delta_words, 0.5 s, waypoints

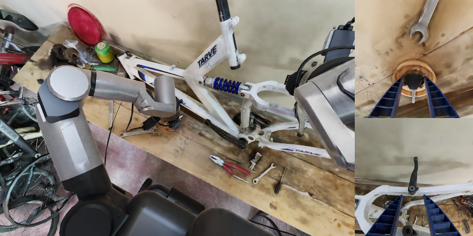R 343 408 218, 47 76 46, 87 -30 -39, 41. L -29 784 235, 2 100 1, -53 0 85, 41. Camera 809, 0 95 31, 100 0 0

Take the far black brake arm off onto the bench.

R right 9 down 16 away 11 tipaway 1 cw 4 tipright 2 close 7 L left 5 up 33 near 3 tipnear 1 ccw 3 close 1
